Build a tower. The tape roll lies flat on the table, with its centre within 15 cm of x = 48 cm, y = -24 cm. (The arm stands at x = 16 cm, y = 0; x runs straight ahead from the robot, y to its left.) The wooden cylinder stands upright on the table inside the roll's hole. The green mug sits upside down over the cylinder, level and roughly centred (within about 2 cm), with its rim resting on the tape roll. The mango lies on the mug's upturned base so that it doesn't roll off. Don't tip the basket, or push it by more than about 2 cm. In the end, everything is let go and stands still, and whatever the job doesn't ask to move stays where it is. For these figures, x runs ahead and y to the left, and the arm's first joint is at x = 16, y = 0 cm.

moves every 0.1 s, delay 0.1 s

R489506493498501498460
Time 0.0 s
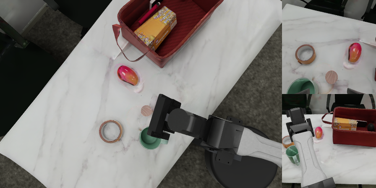C584 R508685251430568522531501595074

R478512485495502495460
R469520480493503492476
R468529480492505489500
R472530483493507489507
R472529483494508489500
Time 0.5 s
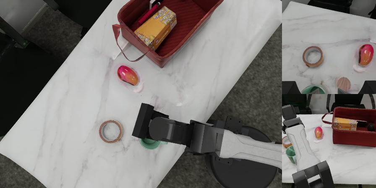C584 R495690242435574517532506595034

R471528483495508490500
R471529482496508489500
R472531482496508489500
R471531482497508489500
R472531483497508489500
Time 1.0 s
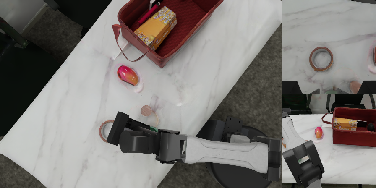C584 R483697234444581516537508592034

R471532482498507489500
R471533481498507489500
R475530483499507490500
R478530485500507491500
R480528488501506492500
